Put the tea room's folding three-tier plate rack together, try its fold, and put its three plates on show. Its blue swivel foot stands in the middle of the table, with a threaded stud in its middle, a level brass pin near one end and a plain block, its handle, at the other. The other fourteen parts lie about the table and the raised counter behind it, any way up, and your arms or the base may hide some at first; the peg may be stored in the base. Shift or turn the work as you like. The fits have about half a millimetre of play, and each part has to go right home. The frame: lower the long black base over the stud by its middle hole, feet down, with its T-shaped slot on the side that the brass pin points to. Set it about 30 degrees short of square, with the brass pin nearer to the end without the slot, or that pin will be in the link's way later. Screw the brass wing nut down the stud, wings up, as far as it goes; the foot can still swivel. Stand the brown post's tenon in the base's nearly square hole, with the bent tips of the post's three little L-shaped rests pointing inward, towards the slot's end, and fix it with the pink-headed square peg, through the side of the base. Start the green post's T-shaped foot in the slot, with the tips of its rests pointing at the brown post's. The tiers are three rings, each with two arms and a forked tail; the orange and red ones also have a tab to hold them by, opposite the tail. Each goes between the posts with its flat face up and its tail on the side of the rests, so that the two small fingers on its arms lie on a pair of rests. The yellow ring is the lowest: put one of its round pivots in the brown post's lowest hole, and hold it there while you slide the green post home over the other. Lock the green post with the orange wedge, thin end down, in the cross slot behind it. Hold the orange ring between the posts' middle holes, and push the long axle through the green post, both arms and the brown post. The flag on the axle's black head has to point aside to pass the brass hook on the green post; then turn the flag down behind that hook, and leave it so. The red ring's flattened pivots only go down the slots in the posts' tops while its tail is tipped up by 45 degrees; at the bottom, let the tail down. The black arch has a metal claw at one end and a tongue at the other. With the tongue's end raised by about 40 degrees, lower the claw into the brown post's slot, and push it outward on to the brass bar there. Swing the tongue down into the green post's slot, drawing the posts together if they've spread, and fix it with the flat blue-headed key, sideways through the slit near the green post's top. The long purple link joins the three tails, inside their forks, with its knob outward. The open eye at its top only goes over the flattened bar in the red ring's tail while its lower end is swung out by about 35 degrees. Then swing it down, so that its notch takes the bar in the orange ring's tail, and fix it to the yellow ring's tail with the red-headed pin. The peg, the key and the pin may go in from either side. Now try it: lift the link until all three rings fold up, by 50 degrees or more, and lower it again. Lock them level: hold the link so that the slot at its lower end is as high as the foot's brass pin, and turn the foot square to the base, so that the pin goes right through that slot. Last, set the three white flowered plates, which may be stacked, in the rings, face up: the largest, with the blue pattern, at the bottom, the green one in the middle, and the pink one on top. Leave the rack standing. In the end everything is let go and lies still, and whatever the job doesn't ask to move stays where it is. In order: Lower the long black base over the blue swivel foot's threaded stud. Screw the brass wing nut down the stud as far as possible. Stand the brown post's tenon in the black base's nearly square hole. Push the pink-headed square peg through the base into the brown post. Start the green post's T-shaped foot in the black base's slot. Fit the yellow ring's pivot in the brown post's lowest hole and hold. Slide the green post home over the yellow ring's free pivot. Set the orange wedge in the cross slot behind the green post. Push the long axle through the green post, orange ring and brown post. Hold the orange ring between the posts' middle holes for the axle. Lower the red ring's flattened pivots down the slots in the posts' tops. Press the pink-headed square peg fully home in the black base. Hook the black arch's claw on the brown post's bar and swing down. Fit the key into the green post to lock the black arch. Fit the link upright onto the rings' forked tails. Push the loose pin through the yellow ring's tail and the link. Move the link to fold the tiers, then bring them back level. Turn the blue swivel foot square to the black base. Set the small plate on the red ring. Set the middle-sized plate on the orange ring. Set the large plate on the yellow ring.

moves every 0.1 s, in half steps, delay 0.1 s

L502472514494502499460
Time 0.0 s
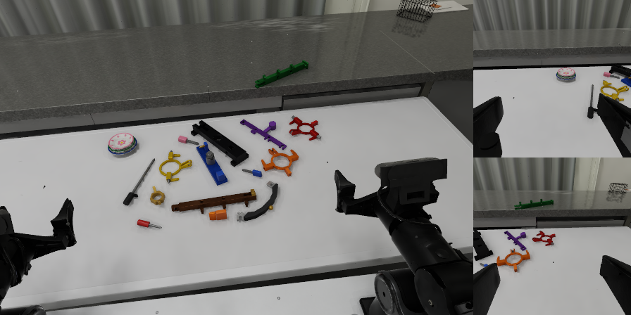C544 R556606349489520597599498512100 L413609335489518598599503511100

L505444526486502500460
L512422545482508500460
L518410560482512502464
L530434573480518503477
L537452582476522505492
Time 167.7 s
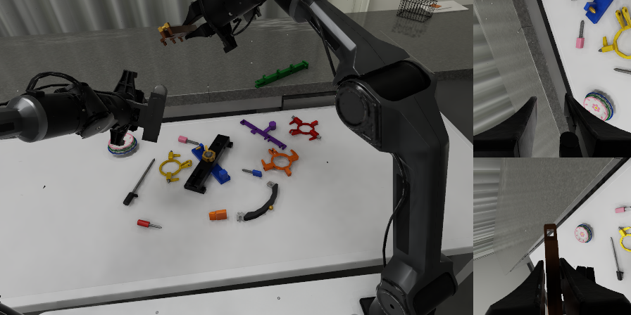C544 R475568411428557539544582462012 L448603397513559579473579445029

R513498506485508512490 L519508550509504493500
R512500502485508512490 L524514543505506491500
R512502500481508512490 L530522545503508490500
R512510502478510515490 L537530550500512488500
R512504500483506512490 L522518533501506490500
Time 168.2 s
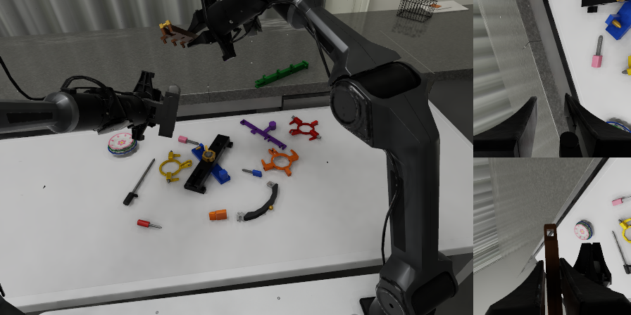C544 R475575415427557536535578448012 L455611409523556579475582449029

R510508499481506512490 L524520527497508490500
R507510495480508515490 L527528525494510489500
R507514495476508517490 L536538528490512487500
R509504493484506514490 L523522519493508491500
R507506491484506514490 L518524514491506491500
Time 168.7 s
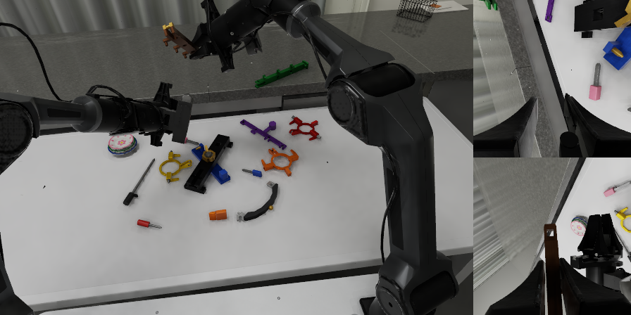C544 R475583416425558532526571434012 L464623414537559572476581447029

R507508489482508516490 L518530512489506493500
R504512485476508519490 L520542514485506492500
R506502485482506514490 L510524513491500495500
R506510483478508517490 L496494513500494498500
R505522479471510522490 L484470516506490499500
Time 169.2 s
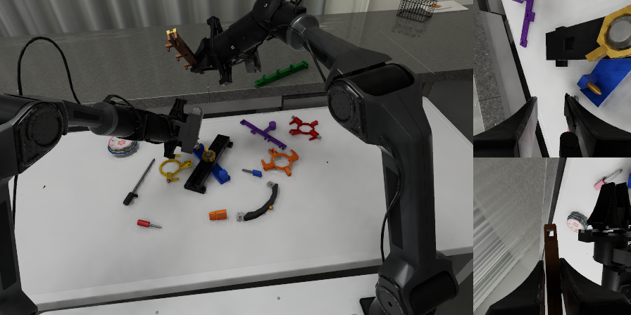C544 R475591416423556529517562423012 L471636414547565560474575439029

R507536477463514527490 L480462517508488499500
R509538477461516527490 L480462517508488501500
R511536476461518527490 L480464517508488501500
R513534476461520525490 L480466515508488501500
R517536474461522525490 L483472512506490501500
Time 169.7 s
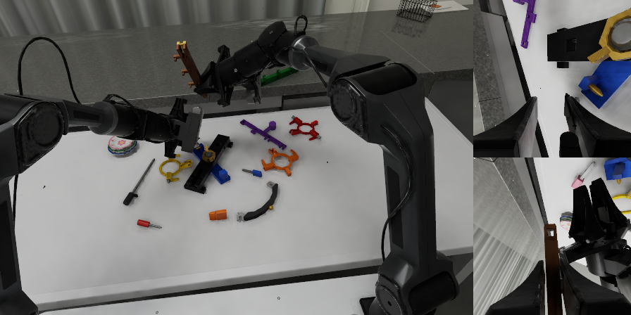C544 R476605415420553527497542409012 L471635414548564560475576439029

R518538471459522525490 L487484508504494501500
R520540469461522523490 L493494505
R522536467461522523490
R512512468472512518490
R510506466476508517490
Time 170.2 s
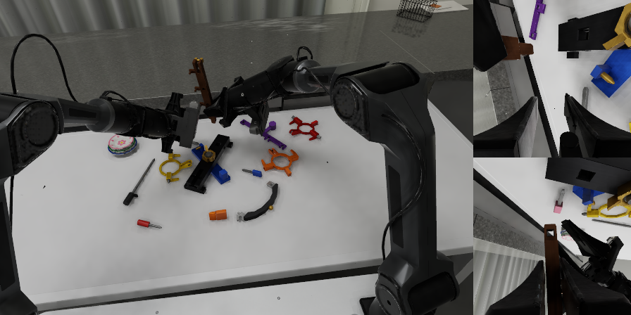C544 R481621413422552533471516406012 L469632416545563564477577440029

R508504465478506517490
R509508462476506517490
R508502465482502516490
R500496468488496516490
R494492469494492513490
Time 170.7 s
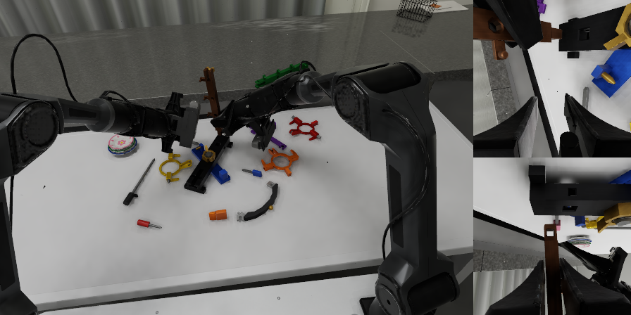C544 R484627412423553536460504408012 L469632416545563564477577440029

R490490469496490513490
R490488467496488513490
R488488467496488513490
R488486467496486513490
R488488467496486513490
